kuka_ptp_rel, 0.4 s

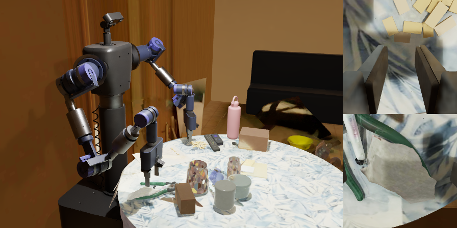R joints 118 -68 -67 -105 14 140 -3, 410 -480 98, -1 1 -100, -2 -100 -1, 90. L joints 43 83 -32 -93 -45 109 -112, 396 131 33, 0 0 -100, 53 -85 0, 23. Camera 934 -1678 878, -32 88 -34, 94 34 0

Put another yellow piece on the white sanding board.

L: PTP_REL {A1 0.49, A2 -0.55, A3 0.12, A4 0.17, A5 0.28, A6 -0.79, A7 0.54}
L: GRIP(21.5)
